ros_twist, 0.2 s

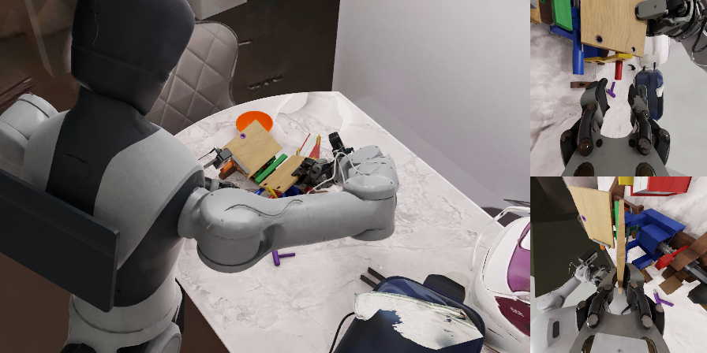R 479 -129 139, 3 85 -53, 0 -53 -85, 7. L 360 -59 113, 43 -83 -36, -17 -46 87, 32. Camera -613 -669 1398, 60 35 -72, 50 -87 0

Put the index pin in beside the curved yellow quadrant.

right_twist: {linear: {x: -0.012, y: 0.005, z: 0.003}, angular: {x: 0.01, y: 0.00, z: -0.07}}
right_gripper: {position: 0.000}
left_twist: {linear: {x: -0.007, y: 0.015, z: 0.000}, angular: {x: 0.02, y: -0.02, z: -0.07}}
left_gripper: {position: 0.033}
